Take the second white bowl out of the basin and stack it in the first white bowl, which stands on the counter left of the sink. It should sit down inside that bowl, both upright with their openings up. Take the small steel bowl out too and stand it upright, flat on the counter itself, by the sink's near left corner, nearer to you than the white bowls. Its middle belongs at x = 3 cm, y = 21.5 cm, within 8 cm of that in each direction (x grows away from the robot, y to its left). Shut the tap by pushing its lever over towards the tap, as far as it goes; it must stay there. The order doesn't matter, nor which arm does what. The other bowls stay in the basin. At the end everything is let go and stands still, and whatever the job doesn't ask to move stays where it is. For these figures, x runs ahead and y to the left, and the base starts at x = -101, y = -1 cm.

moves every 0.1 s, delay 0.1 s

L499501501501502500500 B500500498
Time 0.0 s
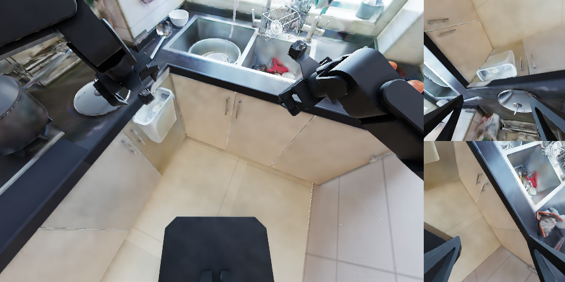C560 R559584335495579561579466551100e624564262 L450584337501594533427524436099e390525286

L499499504502504500500
L500499504503508500494e497492497
L500499505505512501494e496483496
L495497505507515502489
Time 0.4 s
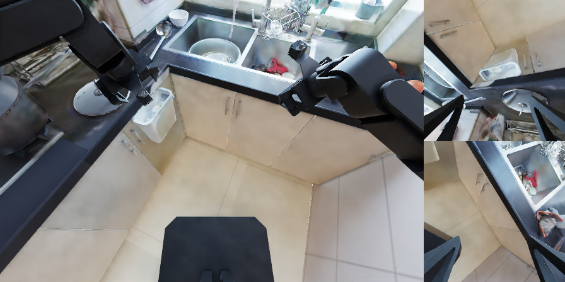C560 R559584335495579561579466551100e624564262 L449586339504593536420524445093e389523285

L492495509509517502493
L491499504507517502489
L490499506507517503493
L490500507507517503488
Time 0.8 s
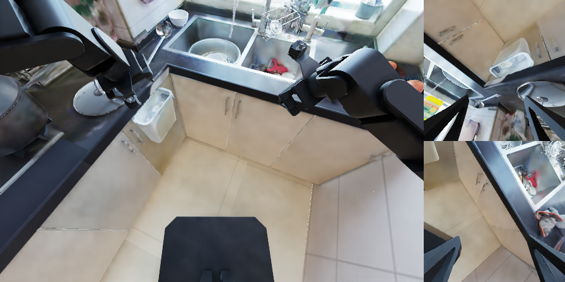C560 R559584335495579561579466551100e624564262 L447586344512588545409528470079e387516282

L490500508507516502493
L489500509507516502489
L487499511508514502493
L485499514508513502489
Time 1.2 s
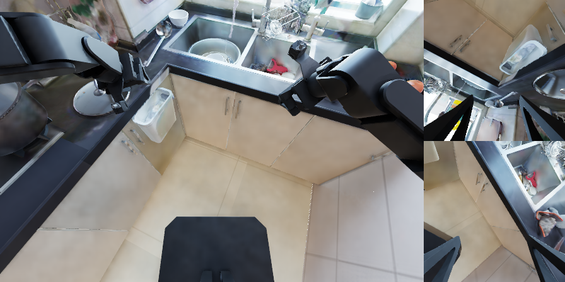C560 R559584335495579561579466551100e624564262 L446587347523584549404528498064e384513279

L484499514508514502493
L482499515508514503489
L481499516508513503493
L482498517508513502489
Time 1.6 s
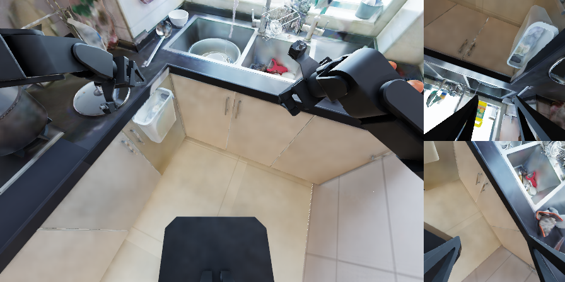C560 R559584335495579561579466551100e624564262 L443588351534579551406524526050e382512276

L483498517508513502493
L481500517508512502488
L481501517508513502493
L480503517508513502489
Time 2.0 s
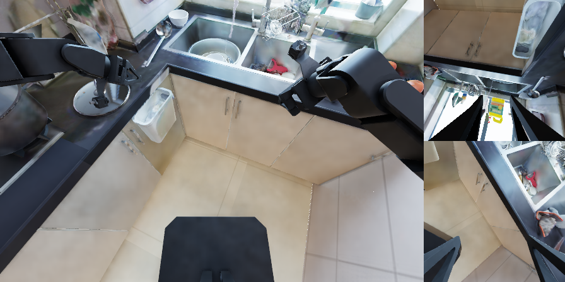C560 R559584335495579561579466551100e624564262 L441587356546574549416518551035e382513276

L481505517507512502493
L483505516507513503488
L488503517508515503493
L490503518508515502489
